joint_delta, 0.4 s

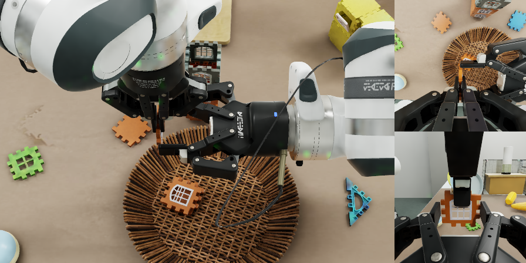R joints 13 5 11 -140 109 104 -148, 391 61 188, -5 100 0, 100 5 0, 58. L joints -25 -9 -16 -121 -3 111 -40, 392 69 207, 0 0 -100, 5 -100 0, 6. Camera -7 2 867, 50 2 -86, 4 -100 0

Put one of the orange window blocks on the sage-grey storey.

R500503500498500499496514 L505498496499501498500494
